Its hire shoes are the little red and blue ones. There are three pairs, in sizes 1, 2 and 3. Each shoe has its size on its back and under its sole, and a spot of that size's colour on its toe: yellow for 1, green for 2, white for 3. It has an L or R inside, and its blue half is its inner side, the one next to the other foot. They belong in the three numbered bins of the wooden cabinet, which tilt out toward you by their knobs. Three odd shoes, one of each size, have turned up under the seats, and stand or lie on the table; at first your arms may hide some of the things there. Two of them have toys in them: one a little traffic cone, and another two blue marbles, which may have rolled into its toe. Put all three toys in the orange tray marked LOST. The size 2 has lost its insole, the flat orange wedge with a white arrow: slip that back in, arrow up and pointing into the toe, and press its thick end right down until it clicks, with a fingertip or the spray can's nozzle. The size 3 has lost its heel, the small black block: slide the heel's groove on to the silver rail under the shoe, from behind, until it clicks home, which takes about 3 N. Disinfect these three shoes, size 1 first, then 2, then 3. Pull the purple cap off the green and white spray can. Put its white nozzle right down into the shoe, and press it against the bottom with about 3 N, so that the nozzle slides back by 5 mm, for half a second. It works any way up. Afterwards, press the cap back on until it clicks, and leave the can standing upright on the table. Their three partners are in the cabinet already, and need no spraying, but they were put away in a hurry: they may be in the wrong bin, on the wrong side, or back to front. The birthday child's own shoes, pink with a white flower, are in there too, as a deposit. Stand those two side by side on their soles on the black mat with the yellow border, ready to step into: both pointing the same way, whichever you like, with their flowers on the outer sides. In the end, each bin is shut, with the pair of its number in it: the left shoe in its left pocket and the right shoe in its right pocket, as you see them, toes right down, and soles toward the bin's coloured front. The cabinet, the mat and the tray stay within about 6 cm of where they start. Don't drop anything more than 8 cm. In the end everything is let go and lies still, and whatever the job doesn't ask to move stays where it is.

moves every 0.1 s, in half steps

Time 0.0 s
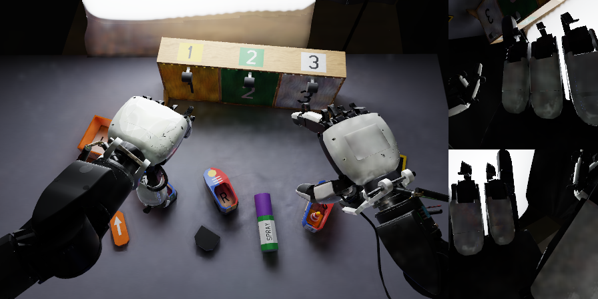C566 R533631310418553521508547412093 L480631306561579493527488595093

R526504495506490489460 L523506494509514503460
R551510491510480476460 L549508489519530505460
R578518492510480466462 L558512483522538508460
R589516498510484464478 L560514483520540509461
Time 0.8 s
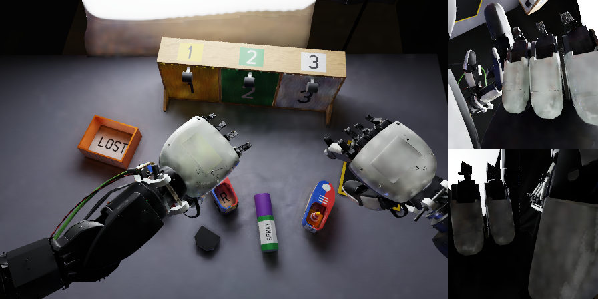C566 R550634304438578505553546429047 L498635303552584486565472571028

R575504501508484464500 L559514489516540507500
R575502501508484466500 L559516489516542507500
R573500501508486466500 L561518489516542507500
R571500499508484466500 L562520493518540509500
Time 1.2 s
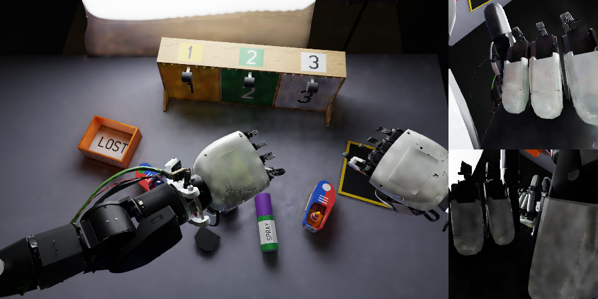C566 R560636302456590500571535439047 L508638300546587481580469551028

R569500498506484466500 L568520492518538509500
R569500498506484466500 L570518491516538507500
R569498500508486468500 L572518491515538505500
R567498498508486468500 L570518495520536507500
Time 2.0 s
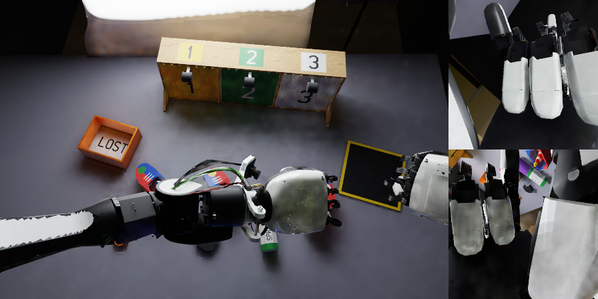C566 R583639298501600500592499461047 L534649294524594478597475498028

R503496504 L543512500515524505500
L535510502513520506500
L533514500514520508500
L531514501514520508500
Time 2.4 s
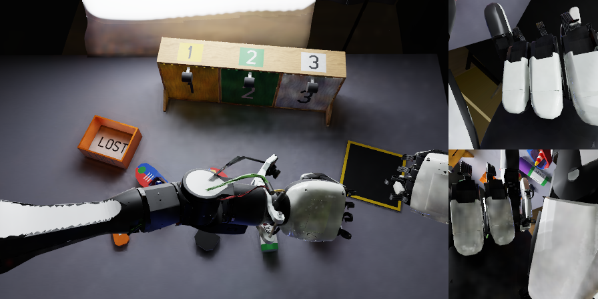C566 R583639298500600500592500461047 L539653294516597482597481482028

L526508497509516504500
L520506500509512504500
L516508501509510504500
L514506501509512504500
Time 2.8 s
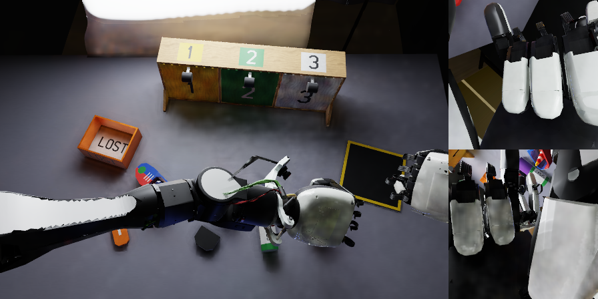C566 R583638298500600500592500461047 L542656293510598485596486474028

L514506499507512505500
L514506501507510507500
L516506501507510507500
L513500502507508503500
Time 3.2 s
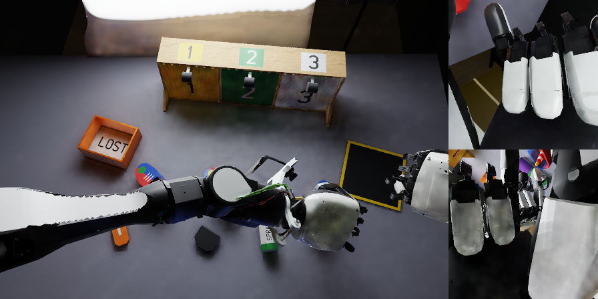C566 R583638298500600500592500461047 L543658293504599488594492468028

L508496501
L506494501
L506494501
L505494503
L505494503
L504494501
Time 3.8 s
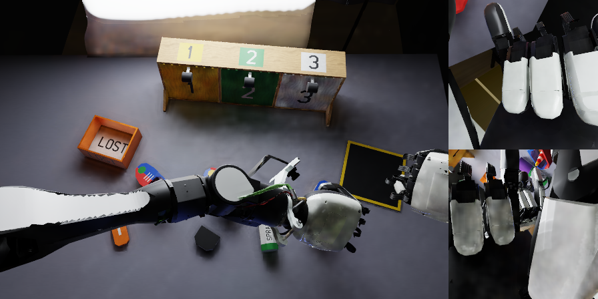C566 R583638298500600500592500461047 L544658293504599489594492467028

L502496500
hold
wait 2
L509506496505506507500
L517512493508514513500
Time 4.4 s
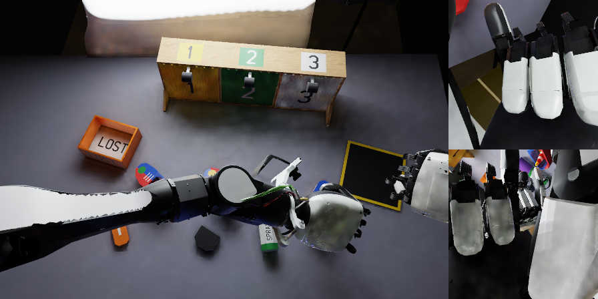C566 R583638298500600500592500461047 L545659293501600490593496464028

L517518493508512509500
L506522497503504504500
L498524498
L494524501
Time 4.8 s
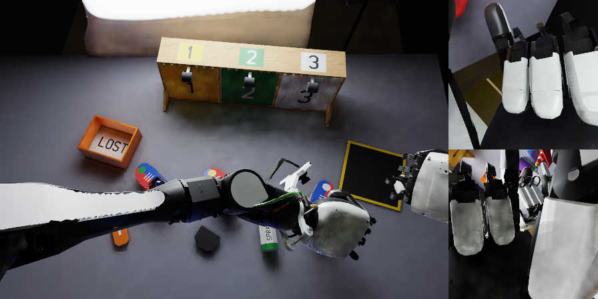C566 R583638298500600500592500461047 L547661292499600493592499460028

L496520501
L498518500
L500520498
L498518498
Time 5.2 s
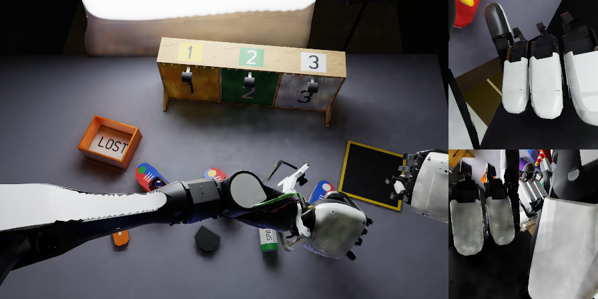C566 R583638298500600500592500461047 L546664292498600493592499460028

L498512498500500502473
L498508500500500502473
L500504500500500500485
L498504500
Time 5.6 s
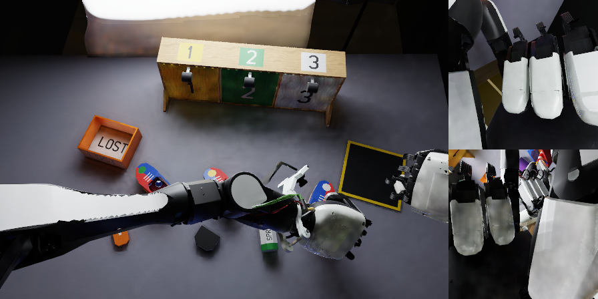C566 R583638298500600500592500461047 L547665292498600494592499460001

L498504500
L498504500
L498504500
hold
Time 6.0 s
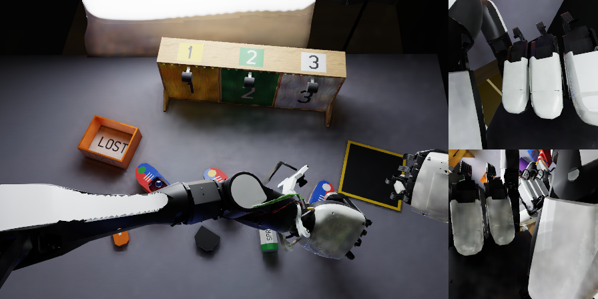C566 R583638298500600500592500461047 L547665292498600493592499460001

hold
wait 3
L498486500
L496470503
L498442502
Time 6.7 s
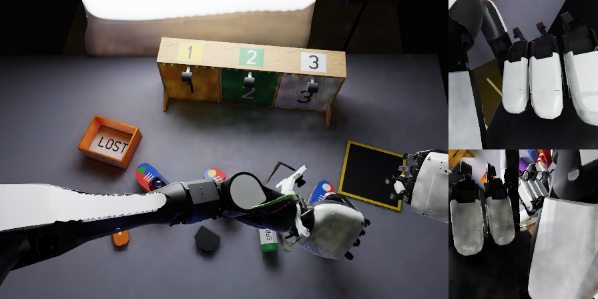C566 R583638298500600500592500461047 L545664292496600492592500461001

L503422504
L507438503506502497500
L506470501
L504490497
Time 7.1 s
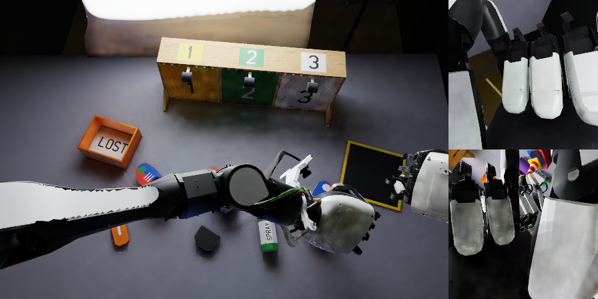C566 R583638298500600500592500461047 L546655293498600494592500461001

L504494497
L504494497
L502494498
L502494500
L502496500
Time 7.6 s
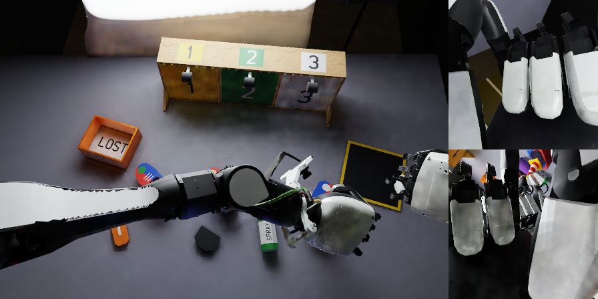C566 R583638298500600500592500461047 L546655292498600494592500461001

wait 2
L474490511498498498500
L447480522
L451484523498496498500
L450488527498492500500
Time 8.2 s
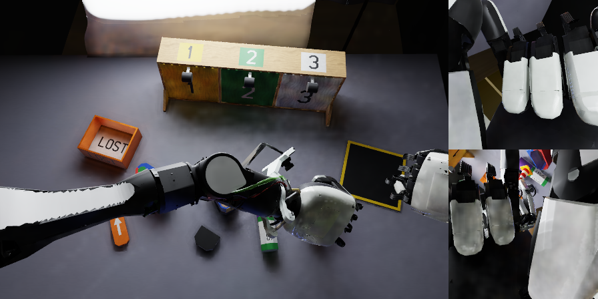C566 R583638298500600500592500461047 L538653295498600492593499462001

L444492527498490500500
L430492531498490500500
L450494525498492500500
L450498525498492500500
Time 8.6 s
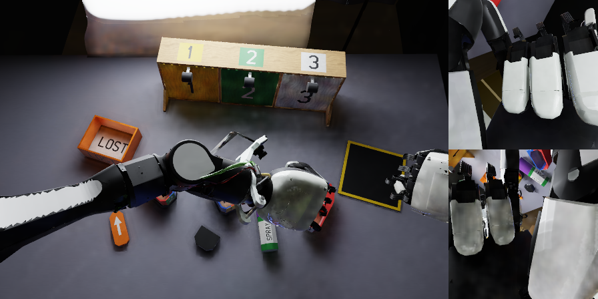C566 R583638298500600500592500461047 L528651300499600491595498467001

L442498527498492498500
L428498531498490500500
L420500539498486502500
L424500538498486500500
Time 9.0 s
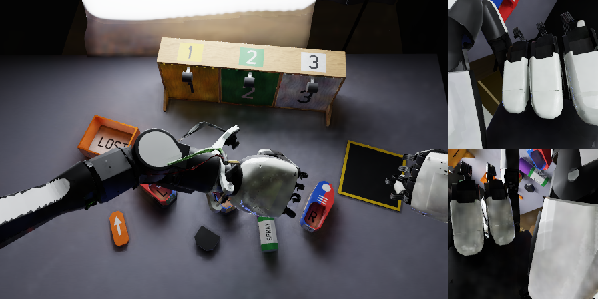C566 R583638298500600500592500461047 L516650306500599490596497473001

L425500536498488498500
L425500536498488500500
L423500536498486500500
L425500536500486500500
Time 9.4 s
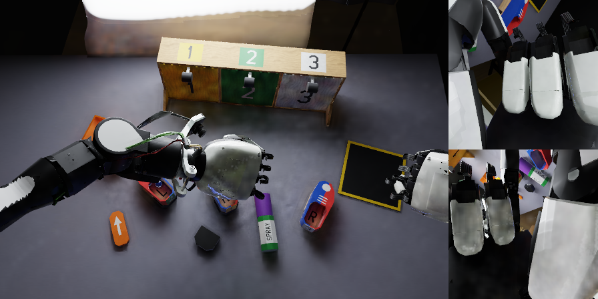C566 R583638298500600500592500461047 L503650312502599489598496480001

L425504536500486500500
L423504536500486500500
L425502536500486500500
L423502536500486500500
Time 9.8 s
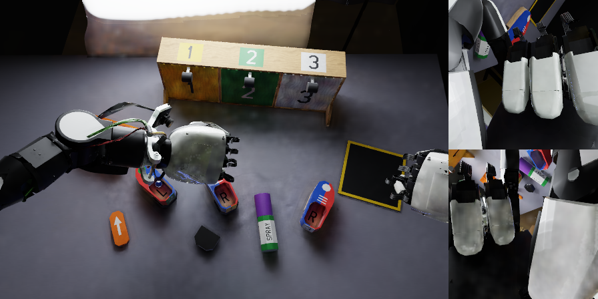C566 R583638298500600500592500461047 L491650317503599490599495487001

L423502536500486500500
L423504534500486500500
L423504534500486500500
L423506534500486500500
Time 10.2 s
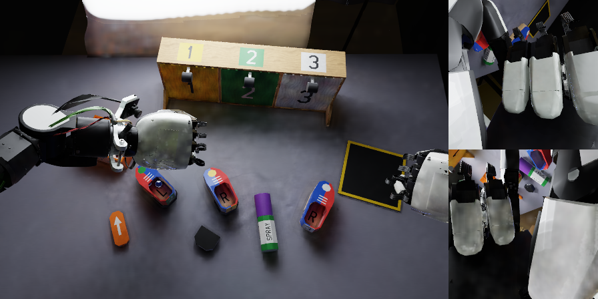C566 R583638298500600500592500461047 L478650323505599490600495496001

L423506534500486500500
L423508534500486502500
L423508534500486502500
L432508531500486502500
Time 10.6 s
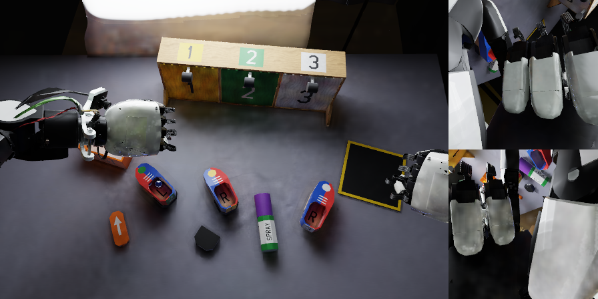C566 R583638298500600500592500461047 L462652330506599491600495506001

L432510529500486502500
L430510527502488502500
L430510527501488504500
L453506519501490504500
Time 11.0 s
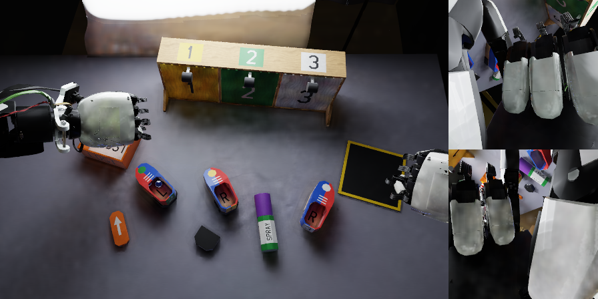C566 R583638298500600500592500461047 L450653335505600492599496514001

L462506515500492502500
L465508510500494502500
L463508511501494504500
L469506508
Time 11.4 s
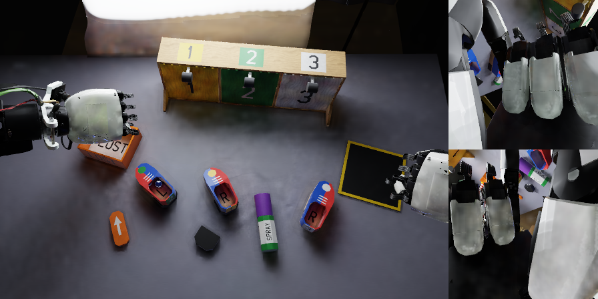C566 R583638298500600500592500461047 L443654337504600493598498518001

L477506506500496502500
L481506506
L483504505
L483504505500498502500
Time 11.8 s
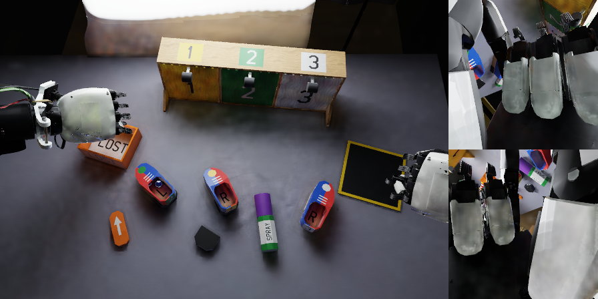C566 R583638298500600500592500461047 L440655338503600493598498519001

L483504505
L485504505500498502500
L491504504
L496502501
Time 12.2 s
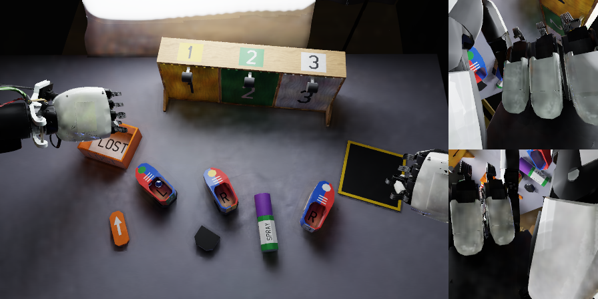C566 R583638298500600500592500461047 L438655339502600493598499520001

hold
hold
L504522501500504500500
L507540503500506500500
L510548500498506500500
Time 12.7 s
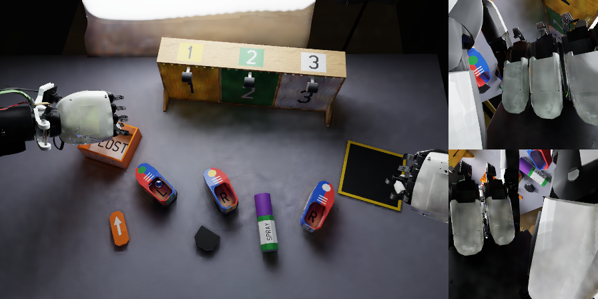C566 R583638298500600500592500461047 L438658339502600494598499519001

L508540499
L502530500
L498526500
L496514501
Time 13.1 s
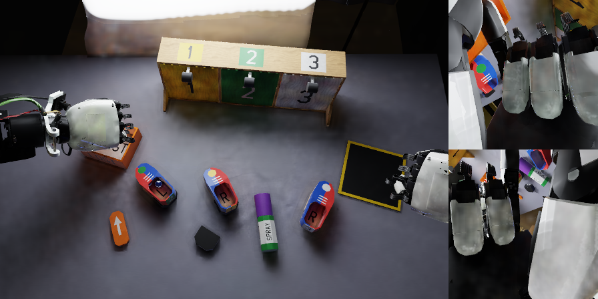C566 R583638298500600500592500461047 L439665339502600493599499517001

L498512500
L500512500
L500518500
L500518500
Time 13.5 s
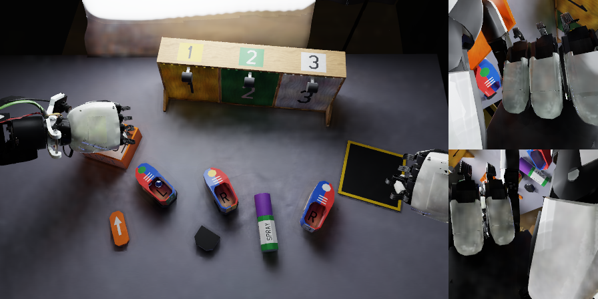C566 R583638298500600500592500461047 L439668339502600493599499517001

L500516500
L500510500500500500524
L502508498500500500524
L502508498498500500519
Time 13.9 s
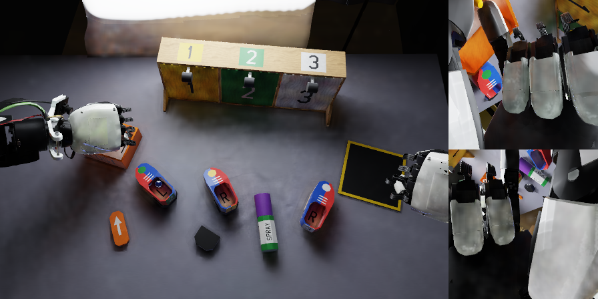C566 R583638298500600500592500461047 L439669339503600493599499517012

L500504500500500500512
L500500500500500500508
L498500500500500500506
L498500500500500500505
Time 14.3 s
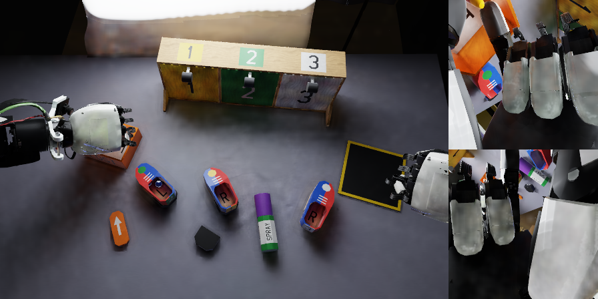C566 R583638298500600500592500461047 L439669339503600493599499517017

hold
hold
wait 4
L502468500500498498500
L502434500499494496500
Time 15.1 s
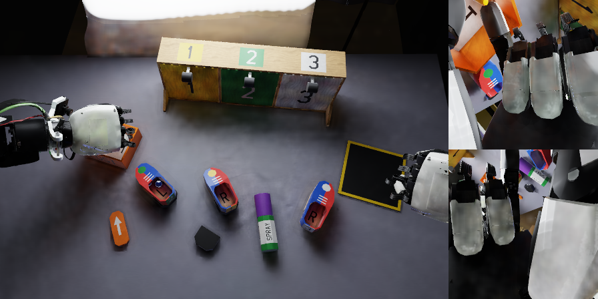C566 R583638298500600500592500461047 L439667338503600491598499517018

L509418492494486487540
L514422485488478478540
L529444468481478475532
L543460458479480475519
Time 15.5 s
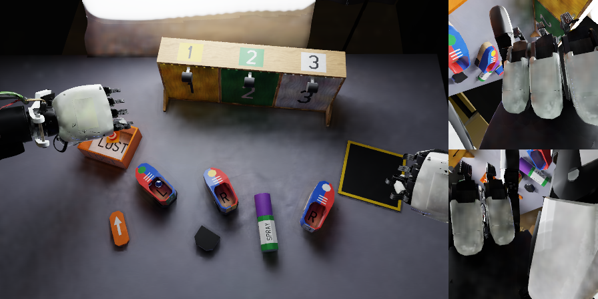C566 R583638298500600500592500461047 L441655335516597484595489531047

L552474450475484476512
L551482448473484476508
L550492448472482479506
L549498446470482481505
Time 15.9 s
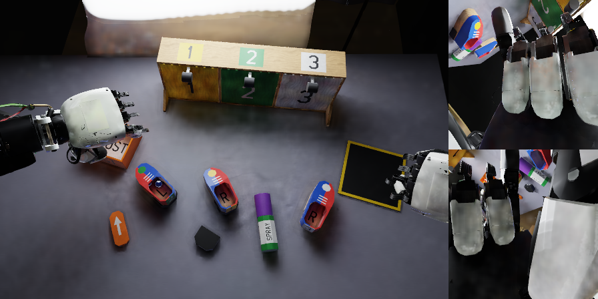C566 R583638298500600500592500461047 L452652324536588468587481547055

L549508446469482485505
L547514447467482486505
L544522453470484489505
L538524463474488492500
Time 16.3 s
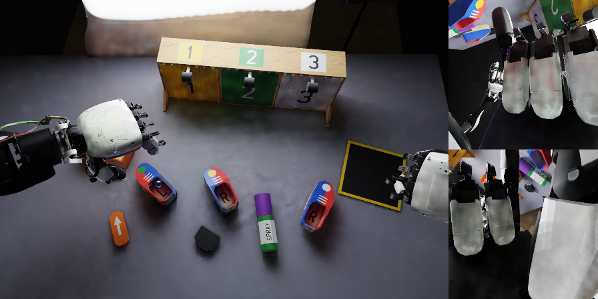C566 R583638298500600500592500461047 L460655315548576456579485560056

L529524470479490496500
L521516480485492497500
L518516485487494498500
L512518490490492500500
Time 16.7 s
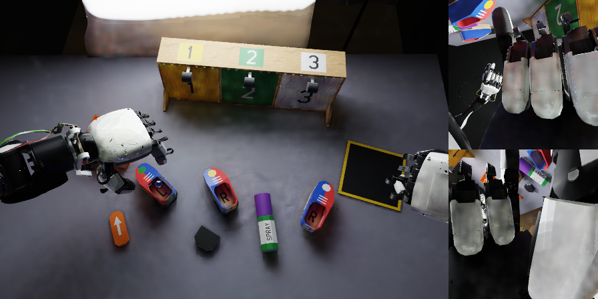C566 R583638298500600500592500461047 L464658312552570452575490566056

L509518492490492500500
L508516490490494500500
L509514492492494499500
L509514492492494499500
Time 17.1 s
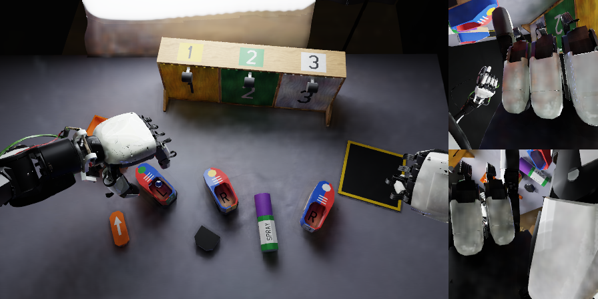C566 R583638298500600500592500461047 L465661311554567450571494570056

L508514490492494499500
L505510493494496501500
L503506495
hold
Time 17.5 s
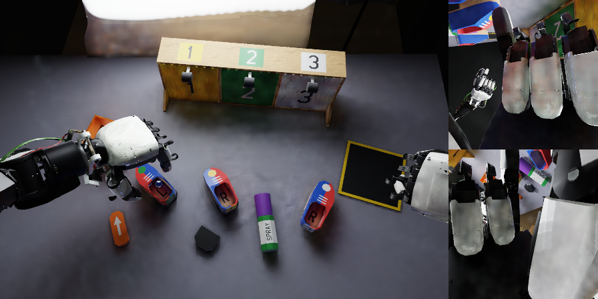C566 R583638298500600500592500461047 L466663310555566449570496572056

hold
hold
L502514500498498500500
L502526500496496501500
L502530498494496503500
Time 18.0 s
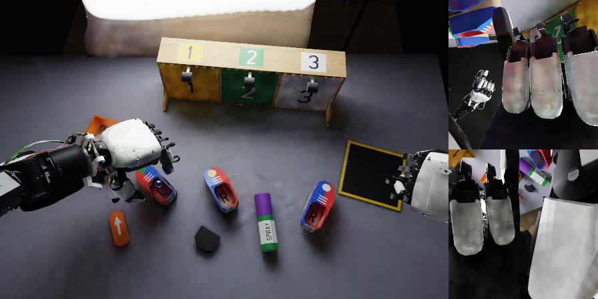C566 R583638298500600500592500461047 L466665310556565449569497572056

L500526500496496503500
L498520502
L498518500
L498516500
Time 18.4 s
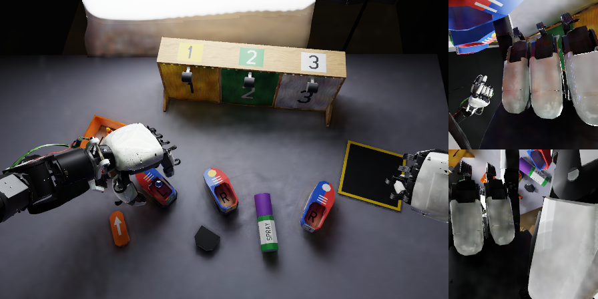C566 R583638298500600500592500461047 L466670310556565449568500574056

L500516502
L500514502
L500508502500500500462
L498504500500500500462
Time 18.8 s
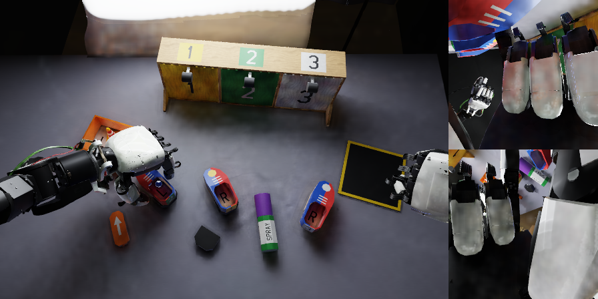C566 R583638298500600500592500461047 L466672310556565449568500574044

L498500500500500500473
L498500500500500500484
L496500503500500500484
L498500502500500500484
hold
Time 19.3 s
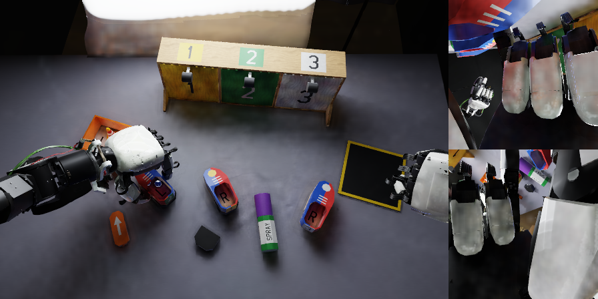C566 R583638298500600500592500461047 L466672310556565449568500574040

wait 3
L498466502
L498430502500498502490
L490410512515496514490
L483410519525494526490
